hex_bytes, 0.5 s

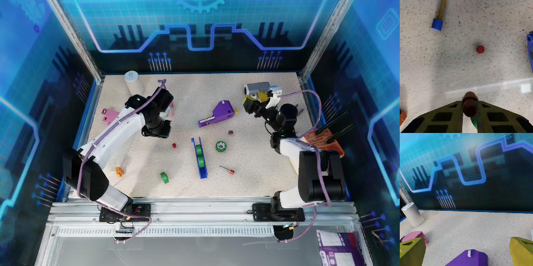R 205 718 581, -50 1 87, 83 30 47, 69. L -164 775 437, 4 98 18, 98 -1 -18, 11. Camera 951, -1 87 49, 100 2 0

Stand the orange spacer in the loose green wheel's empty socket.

80D8008037FE80B7FC3D28CBADD85079A801A2CFFF
